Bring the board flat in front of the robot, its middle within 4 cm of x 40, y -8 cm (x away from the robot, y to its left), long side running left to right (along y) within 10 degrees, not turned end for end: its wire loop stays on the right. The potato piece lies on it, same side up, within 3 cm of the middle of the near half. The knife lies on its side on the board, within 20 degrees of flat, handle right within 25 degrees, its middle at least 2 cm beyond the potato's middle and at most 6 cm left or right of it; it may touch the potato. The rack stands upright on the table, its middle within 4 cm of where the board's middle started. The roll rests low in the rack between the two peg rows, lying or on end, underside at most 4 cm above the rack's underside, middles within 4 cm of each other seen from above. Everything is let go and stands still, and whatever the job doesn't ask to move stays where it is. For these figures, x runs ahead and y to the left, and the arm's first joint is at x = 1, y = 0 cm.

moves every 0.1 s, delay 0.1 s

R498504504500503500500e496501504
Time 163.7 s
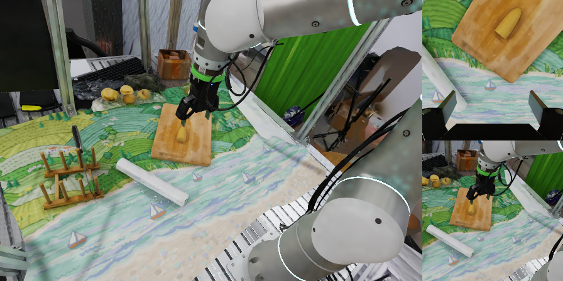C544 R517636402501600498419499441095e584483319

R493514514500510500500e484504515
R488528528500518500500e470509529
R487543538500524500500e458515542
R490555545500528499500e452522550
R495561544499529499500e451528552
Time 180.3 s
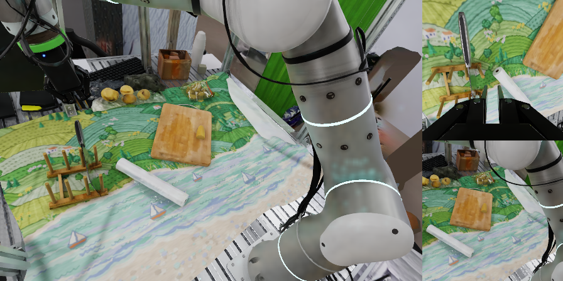C544 R435626386528596507414528458028e522514330

R495515499501499497522
R494515499500499497510
R494516499
R494515500501499498500
R494514500
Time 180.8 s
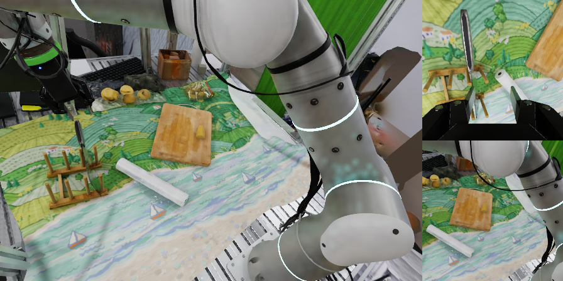C544 R433633386532594508415532457050e516520330

R494513498501499498500
R495513499500499497500
R495513500
R494513500501500498500
R495512500
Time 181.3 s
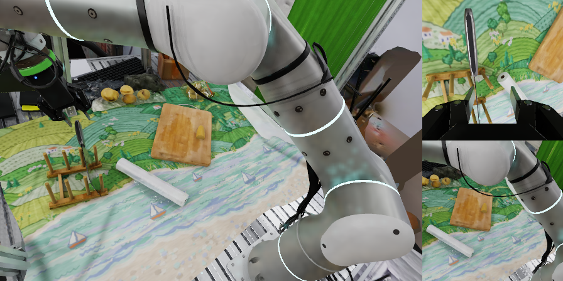C544 R431639385535593508417535457050e511527330

R495511499500499498500
R496509500
R495508501
R496507500501499499500
R498505500
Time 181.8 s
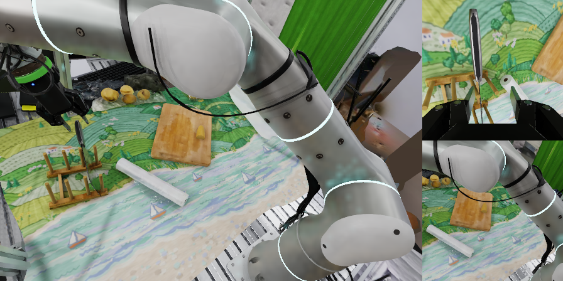C544 R429643385537592509418537457050e508532330

R498505498
R499505499
R498505500500500499500
R498505500e494511500
R497505500
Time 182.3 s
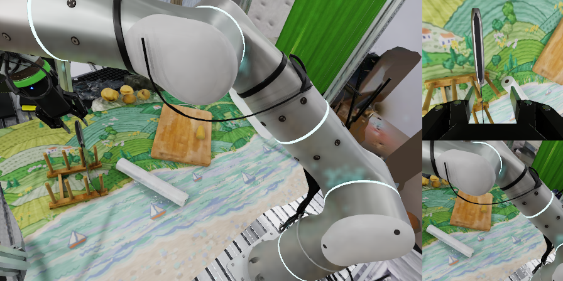C544 R429646385538592509419538457050e506535330

R498504499500499499500
R498503499
R498503499
R499503500
R499502500
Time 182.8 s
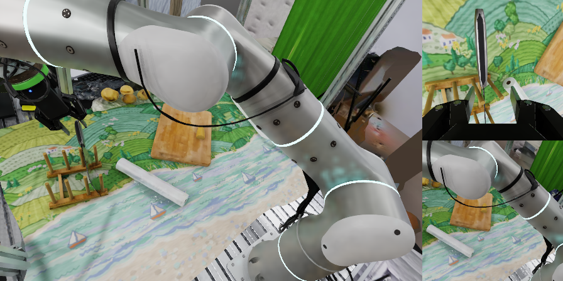C544 R428648385539592509419539456050e504538329

R499503500501500499500
R498503499
R498503499
R498503499
R499502500
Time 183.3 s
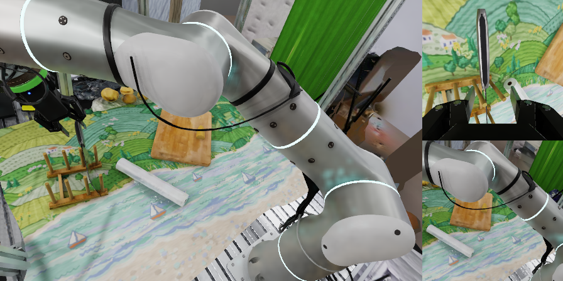C544 R427649385540591510419540457050e503540329

R500503500500499499500
hold
hold
hold
hold
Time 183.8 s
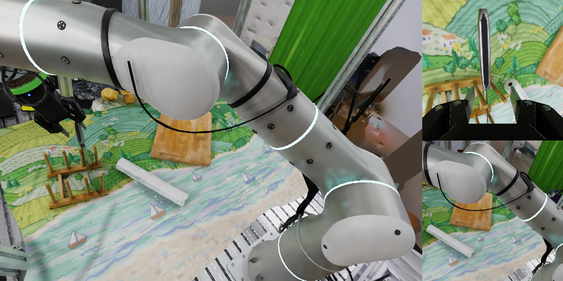C544 R427650385540591510420541456050e503542329

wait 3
R500503499
R500507499
R501512499
R503516498
R504518498
R503518498
R503517499
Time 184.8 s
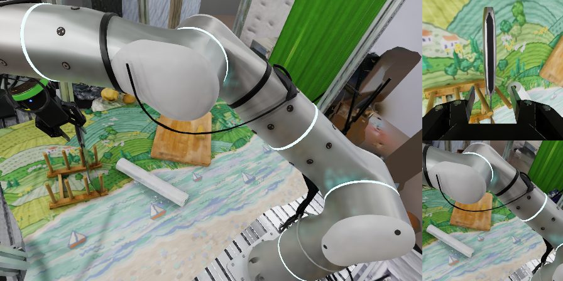C544 R427656385540591511420540456050e503542329

R504516499
R504511499
R505510499
R504510500
R505509500
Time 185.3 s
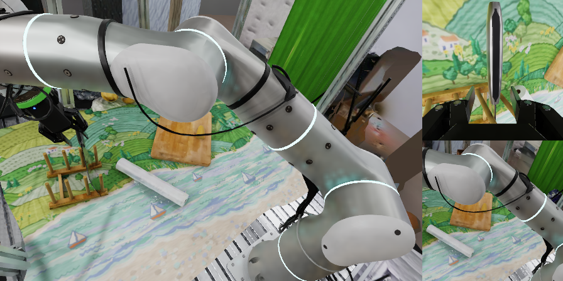C544 R428661385540591511420541456050e502542329

R506508501
R505507501
R504506501
R503503500500501500460
R502502500500501500460
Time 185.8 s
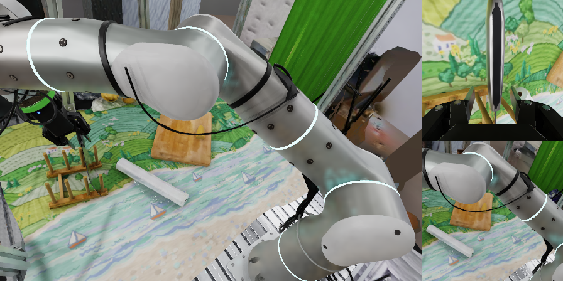C544 R429664385541591511420541456050e503542329

R501501500499501500460
R500501500499501500467
R500501501500501500482
R500501500500500500481
R500500500500500500481
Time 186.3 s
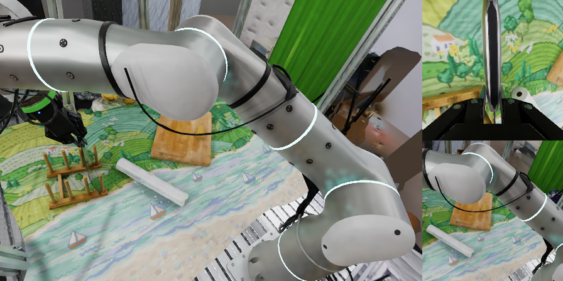C544 R430664385541591510420541456019e503542329

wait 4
R500494500
R500488500
R499482500
R497479500
R496485500
R497492500
R499497500
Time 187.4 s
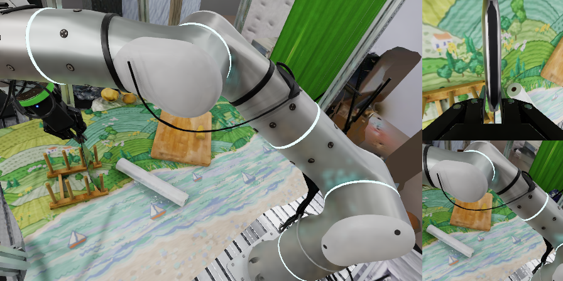C544 R430658385541591510420541457019e503540329

hold
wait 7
R499488499
R499475500
R496461501
R494453502
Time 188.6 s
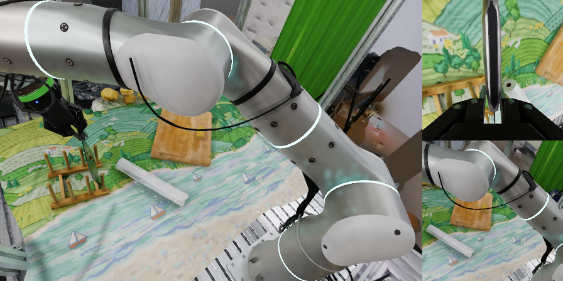C544 R431651385542590510421542456019e505537329

R497451504500501505490
R500453506499502507490
R509459509498503508490
R513468512498503508490
R514483507498502504490
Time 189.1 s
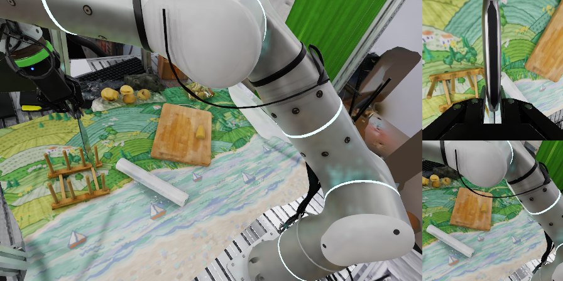C544 R431630388532594508415532458019e512526330

R510495502
R504503497
R501504497
R500502499
hold
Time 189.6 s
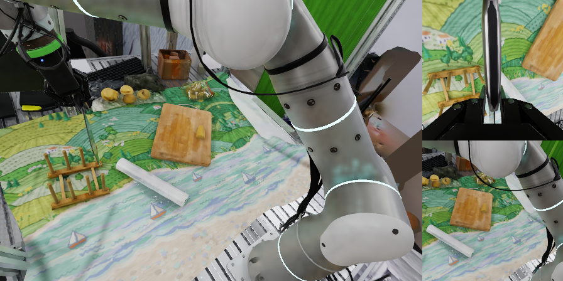C544 R434629388532595507415532458019e517520331

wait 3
R502503501e501500501
R507509505496500501490e504498507
R517517510491500502490e509497514
R527523519488502503490e514496522
R537528528486503505490e520494528
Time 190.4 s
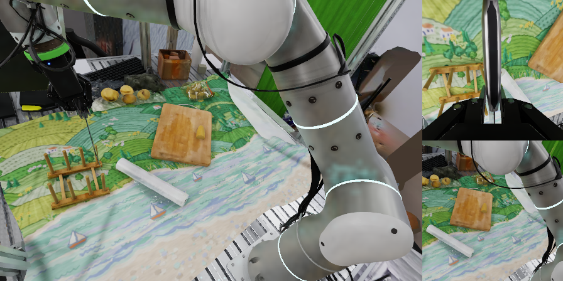C544 R437635389528596495415522453019e520519336

R544532532483504508490e525493533
R551533535482506510490e530492536
R555532540483508513490e535492538
R556529542484511516490e541491537
R559526544486513518490e545490535
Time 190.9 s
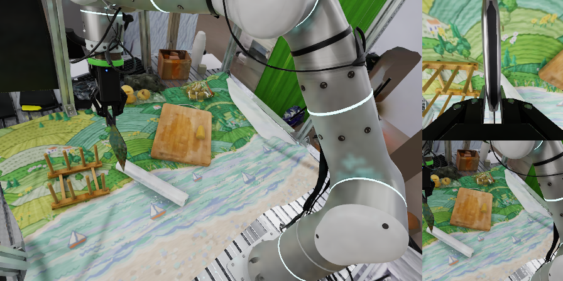C544 R453650400503593464412485455019e534516351

R560522547489515520490e548490532
R562519550492518521490e550490529
R565516553495520520490e551490524
R568513555499522519490e551491520
R570511555502522517490e549491515
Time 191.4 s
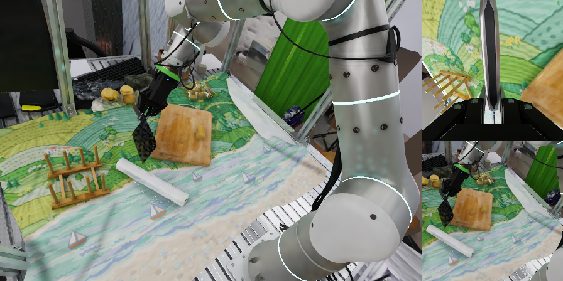C544 R474658424456580460419445480017e555512364

R572509550503522515483e546492511
R569508545504521512483e541493508
R566508538504519509483e536494505
R557506530504516507490e530495503
R545505521503513504490e522496501
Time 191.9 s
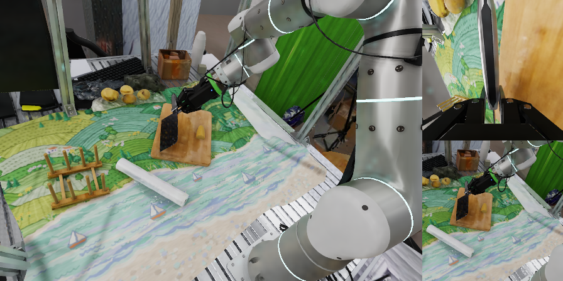C544 R502660445430569485430428497017e573509368

R529504512501508502490e514497500
R512501503500503501490e506499500
R503500500
hold
hold
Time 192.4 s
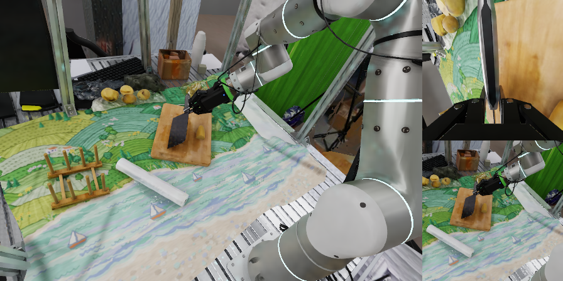C544 R509661448428568491431427501017e577508369

hold
R500503500
R500508500
R501514500
R501517501
R501511502
R500511501
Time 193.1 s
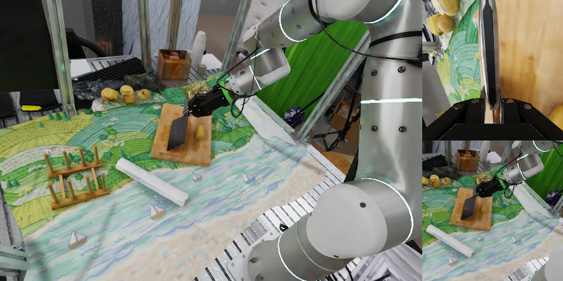C544 R509666448427568490431427501017e577511371

R500512501
R500514501
R501514500
R501514498
R501515496
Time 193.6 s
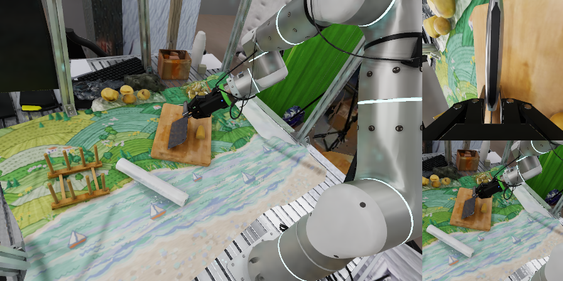C544 R509669450427568492432427500018e576513373

R500510495499500499522
R500505494499500499522
R500501494499499499522
R501497495499499500515
R505484498
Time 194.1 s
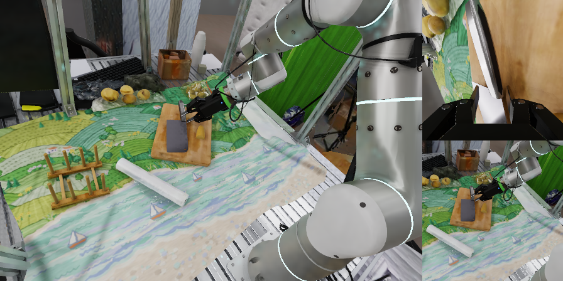C544 R509670448428568491431427501041e577512372

R512475499501499499500
R514470497502497497534
R512469495503496497534
R505480496502498499533
R501492497501499500520
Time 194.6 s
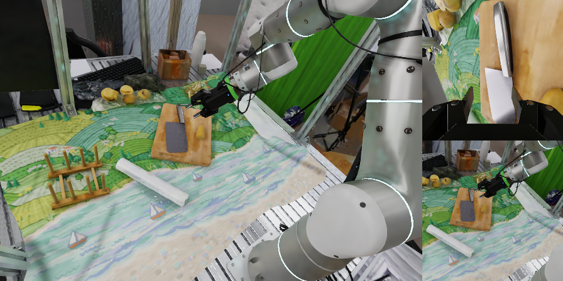C544 R514658447430570490430429496068e578506367

R501501497499500499506
R501502497
R501502498
R502502499
R502501499
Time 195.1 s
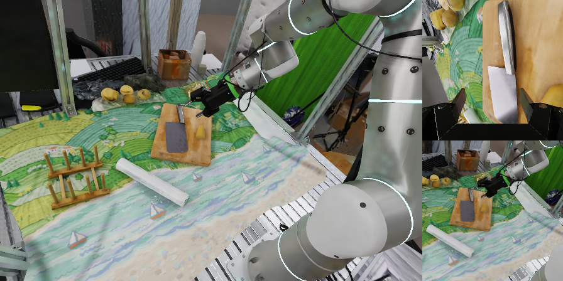C544 R514658446430571489429429497074e579505365

R501501499
hold
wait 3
R498502494500499499500e499499498
R495507477499496495500e495494492
R490513452497492491500e490488483
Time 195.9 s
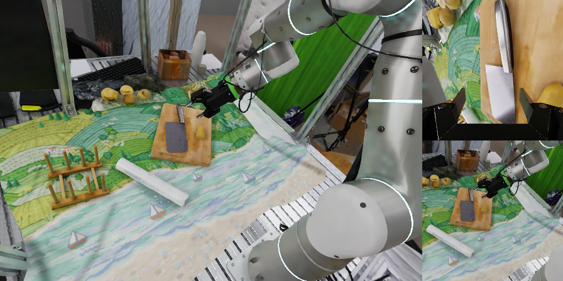C544 R516660444433573488426432497074e577504363

R483515427497487487500e485482473
R483517408498482483500e483478464
R486514397501478481500e484475456
R489511393504474481500e488474451
R494508395507471482500e494475448
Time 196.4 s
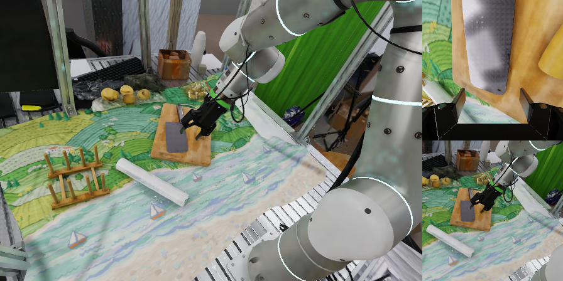C544 R515668408466591475413460473074e572495348

R497504402510469484500e500476447
R498500409512467486500e506479448
R497498417513466490500e512482451
R495497424513467494500e516485457
R496497431512470496500e518488463
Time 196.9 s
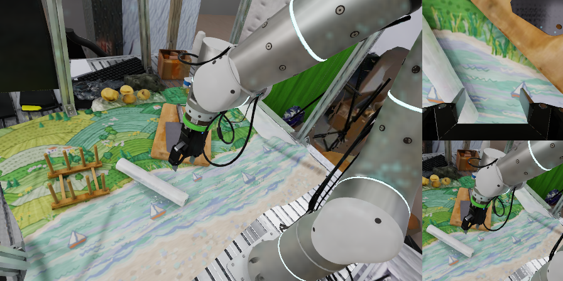C544 R513668374497599490433490426074e573486327

R498498439509474498500e518491471
R501499451506480499500e515494479
R502500469504488499500e510497487
R501500485501494500500e505499494
R500500494
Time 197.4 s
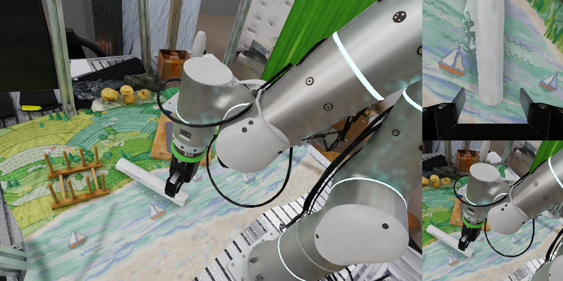C544 R512667356500600500457500410074e579483317

hold
hold
hold
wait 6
R500504500
R500507500
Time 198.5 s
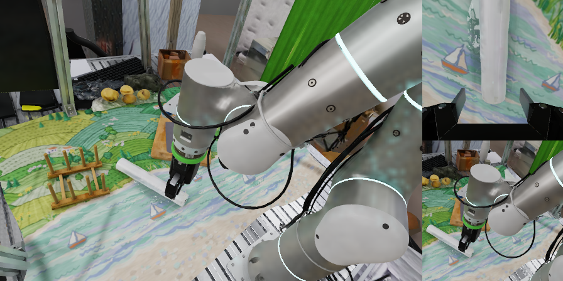C544 R511667355499600500457499410074e578483317

R503512500
R504515500
R505516500
R505516500
R505516500
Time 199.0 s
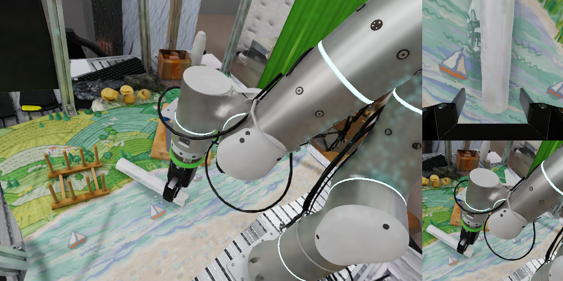C544 R511672355499600500458499409074e572485320

R505516500
R506515500
R506513501
R505508501500501499460
R504504501500501499460
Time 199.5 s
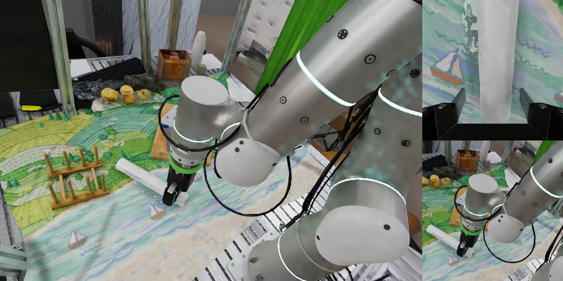C544 R511678355499600500457499410074e566487323

R502502501500500499460
R501501501500500499460
R501501501500500499460
R501501501500500500460
R501501501500500500460
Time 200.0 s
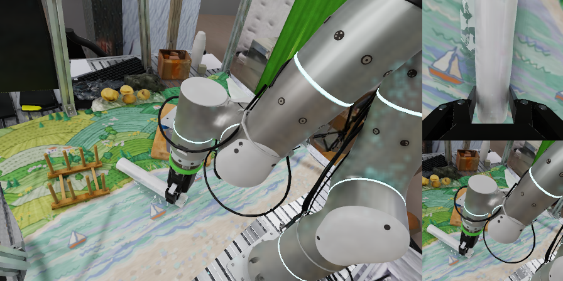C544 R511678355500600500457500410044e566487323

R501501501
R501501501
R501501501
R502501501
R501487501
R501474501
R495458503
R487447505502500503490
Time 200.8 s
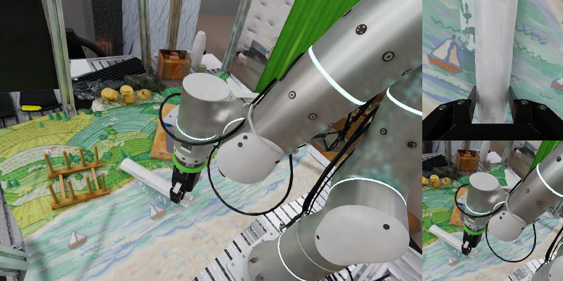C544 R516672354503600498457500410044e575484319

R482442506502499504490
R480442506502498504490
R478449508502497504490
R476456509502495504490
R483473507501498503490
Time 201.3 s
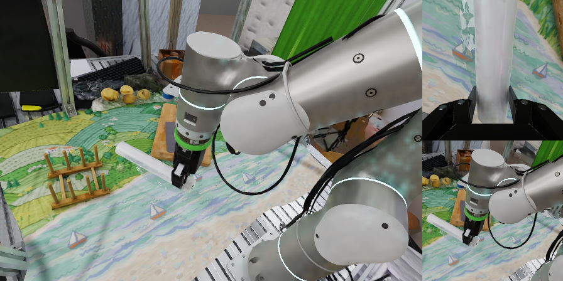C544 R512650355502600499462500408044e595482308

R489487504
R496496502
R499498501
R499498501
R498498502
R498498502
R499499501
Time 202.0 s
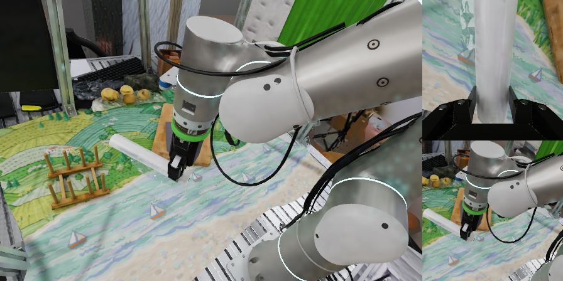C544 R509647356500600500462500408044e597482306

hold
hold
R496499501500498500490e497500502
R485497503500493500490e489500507
R469495506499487500490e477500514
R453493510499482500490e466501520
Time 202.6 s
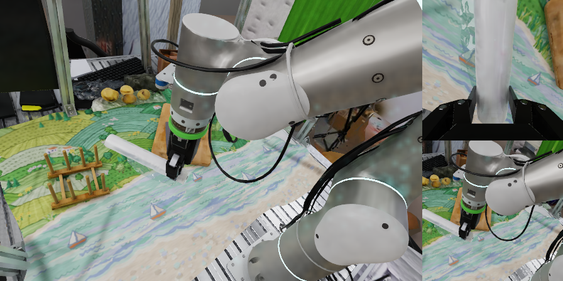C544 R505646356500600499472499404044e592482309

R440492514500478501490e457503524
R432493516500475502490e451506525
R430496516499474501490e446509525
R430500519500475500490e443512524
R431502520501476501490e445515522
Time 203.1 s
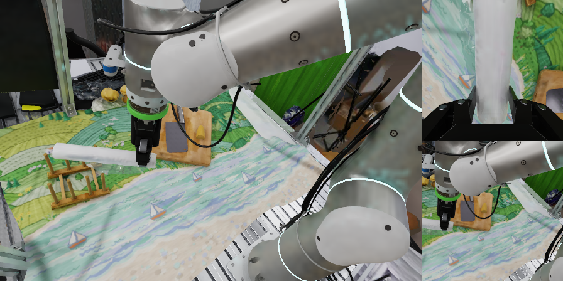C544 R476643364500600498518498402044e573485318

R438505518501478501490e450517518
R449507515501481500490e456516514
R461507512501486499490e465514510
R474504508501492500490e478510506
R487502504501497500490e490505502
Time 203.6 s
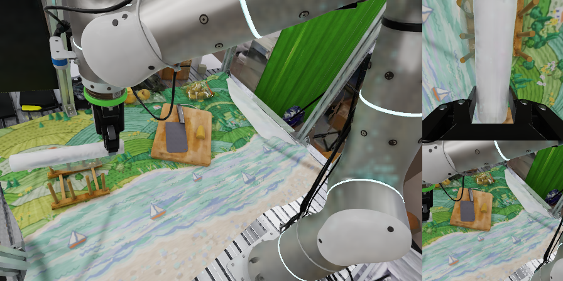C544 R455645370500600499547499412044e555490325

R496501502
hold
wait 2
R500505500
R499509501
R500514500
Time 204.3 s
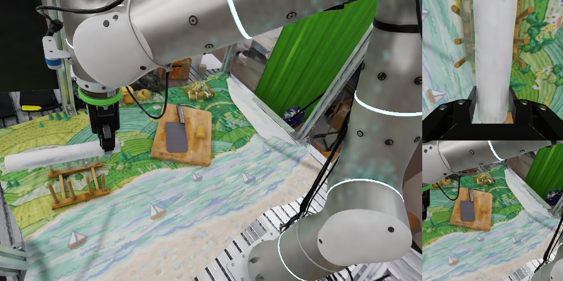C544 R453646370500600500547500412044e553492325

R502517500
R503512499
R503513499
R501514500
R503512499
